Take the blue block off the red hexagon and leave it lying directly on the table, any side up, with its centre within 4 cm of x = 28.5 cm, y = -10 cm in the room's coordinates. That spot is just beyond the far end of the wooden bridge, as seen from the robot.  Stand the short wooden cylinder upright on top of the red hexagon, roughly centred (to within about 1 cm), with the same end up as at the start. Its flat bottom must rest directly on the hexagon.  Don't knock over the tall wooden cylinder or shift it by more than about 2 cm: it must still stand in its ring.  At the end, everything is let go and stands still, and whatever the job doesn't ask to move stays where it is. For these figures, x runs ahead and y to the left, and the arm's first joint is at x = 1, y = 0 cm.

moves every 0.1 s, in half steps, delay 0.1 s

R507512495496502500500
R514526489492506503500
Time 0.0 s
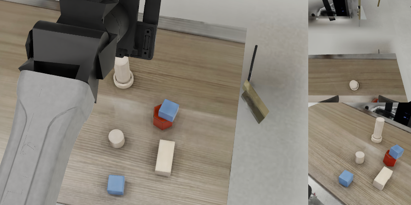C566 R487648344515568572598499480075

R531556477481510507500
R544588463471516510500
R550626451460518514495
R550654442451518519495
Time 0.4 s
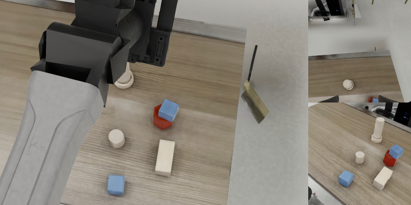C566 R494654340521572566596499471070

R544652441450516520500
R538638443453514520500
R528614451461510517500
R519600456465506517500
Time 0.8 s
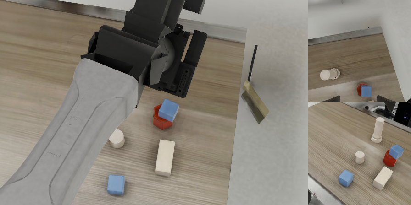C566 R504672334522585548592499460070

R509580462473504514495
R502566468479502512495
R493552472482500509500
R491544478485498508500
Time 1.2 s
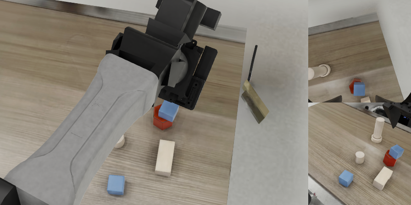C566 R506677331521588542591499458065

R490540480487498509500
R490540480487498509500
R490540480487498509500
R488540479487498509500
R490532484489498508500
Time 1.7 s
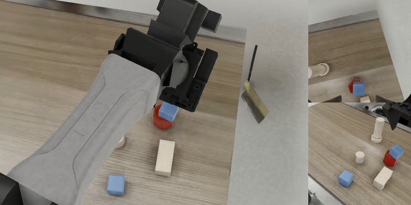C566 R506681330518590538591499458065

R494518490493500505500
R495508496
R497504496
hold
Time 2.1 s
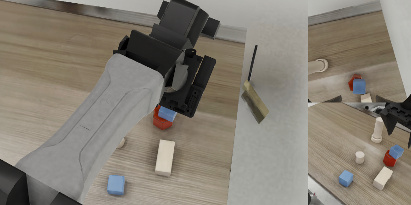C566 R505682329517591537591500458065

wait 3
R501514498
R503530499497500501500
R505538504
R508536511
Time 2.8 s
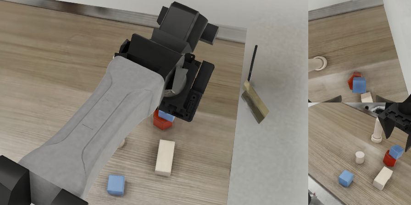C566 R505687328516593534591500458065

R508528511503502499500
R506518510
R506514510
R506514510
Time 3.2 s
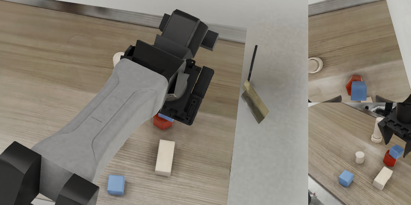C566 R505691328516593534591500458065

R506514510
R506514510
R507512512506500496500
R507510512506500496500
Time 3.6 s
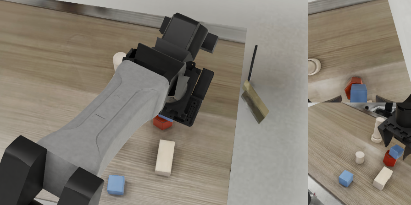C566 R506694329516592535591500458065

R505506509504500497495
R505500509504502497495
R505498509504502497489
R505498509504500497489
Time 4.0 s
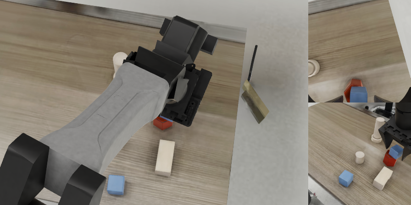C566 R506695329516592535591500458050

R505496509504500497489
R505496509504500497489
R504498506503500499489
R503498504501500498489
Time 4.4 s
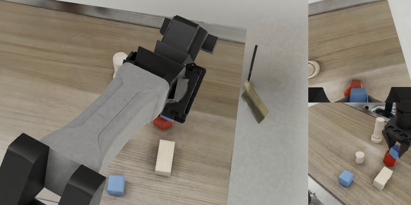C566 R506695330517592536591500458029

R503498504501500498489
R502498501500502500489
R502498501500502500489
R502498501500500500489
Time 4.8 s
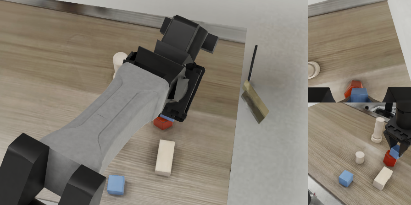C566 R506695330517592536591500458026

R502498501500500500495
R502498501500500500495
R502498501501500498495
R502498501501500498505
